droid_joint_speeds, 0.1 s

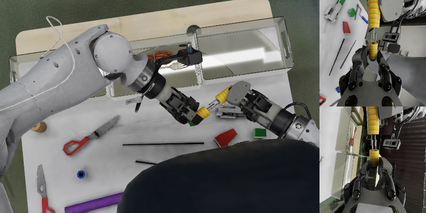R joints -30 -11 -21 -121 -128 29 13, 328 -156 253, 68 69 -25, 22 13 97, 23. L joints 10 -72 14 -70 -46 -26 -64, 287 -61 253, -59 -65 -48, -43 -25 87, 23. Camera 187 34 1117, 16 -2 -99, -15 -99 0

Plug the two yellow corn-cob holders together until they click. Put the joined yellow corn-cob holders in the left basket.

[-0.01, -0.01, -0.01, -0.01, -0.02, 0.00, 0.02, 1.00, 0.00, 0.00, 0.00, 0.00, 0.00, 0.00, 0.00, 1.00]
